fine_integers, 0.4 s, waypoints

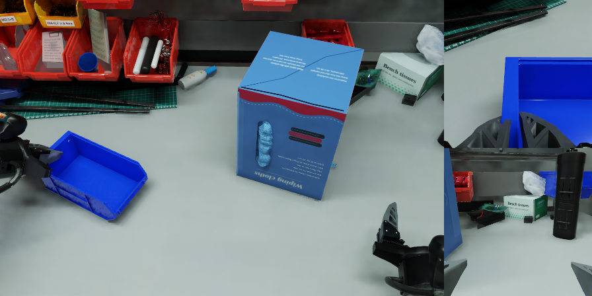R 436 -276 88, 98 -18 -9, -19 -98 -3, 76. L 552 386 52, 68 -31 -67, -42 -91 0, 3. Camera 69 30 647, 66 4 -75, 6 -100 0
43567,-27622,8776,22366,-2434,20399,7640,55162,38634,5184,26544,-5814,11907,292

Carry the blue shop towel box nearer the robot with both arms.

43567,-27622,8776,22366,-2434,20399,7640,55100,38717,4758,26633,-5695,11796,4610
